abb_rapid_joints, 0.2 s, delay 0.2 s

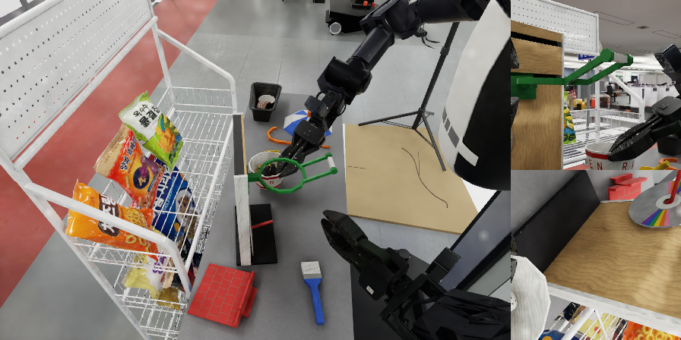R joints -41 -58 75 -114 -48 17 -5, 446 -54 98, 53 65 -54, 82 -57 12, 6. L joints -58 92 -111 -122 -38 -1 47, 342 194 233, 66 -75 1, 1 -1 -100, 29. Camera 433 588 763, 9 -69 -71, -99 -13 -1
T_ROB_R: MoveAbsJ [-41.4,-58.4,75.2,-114.1,-48.0,17.4,-4.8], vmax, fine, tool0;
T_ROB_R: g_MoveTo 5.6;
T_ROB_L: MoveAbsJ [-58.2,92.3,-111.5,-122.2,-38.5,-1.3,47.1], vmax, fine, tool0;
T_ROB_L: g_MoveTo 29.1;

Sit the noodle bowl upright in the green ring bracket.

T_ROB_R: MoveAbsJ [-43.7,-61.0,74.4,-118.4,-49.1,19.8,-3.5], vmax, fine, tool0;
T_ROB_R: g_MoveTo 0.0;
T_ROB_L: g_MoveTo 29.6;
